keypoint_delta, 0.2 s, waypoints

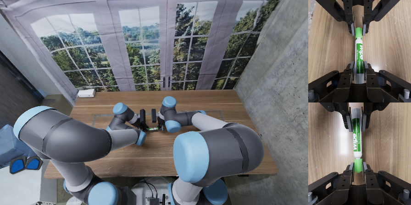R 30 889 494, -19 98 -2, -6 1 100, 15. L -61 889 487, 50 87 3, 7 -1 -100, 16. Camera 956, -1 78 63, 100 1 0

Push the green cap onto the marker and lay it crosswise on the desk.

R498499500500500476496500526 L502499500498500516501500484
